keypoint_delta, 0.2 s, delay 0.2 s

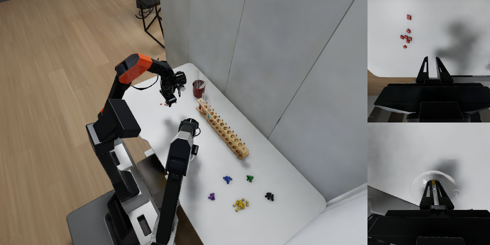R 13 1007 494, 0 100 0, 97 0 -25, 7. L -89 929 773, 0 100 1, 53 0 -85, 18. Camera 1025, 0 82 57, 100 1 0

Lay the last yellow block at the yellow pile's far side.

R506470495504500496495500500 L500500500502500496497500504
